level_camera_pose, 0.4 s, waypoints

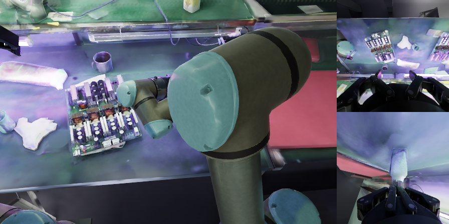R 91 659 634, 68 44 59, -70 12 70, 1. L -398 363 443, -2 87 50, -100 1 -7, 88. Camera 801, 1 80 60, 100 -1 0
R523665409568544559430512570001 L400591361498587550400501493088

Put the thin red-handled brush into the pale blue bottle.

R523665409568544559430512570014
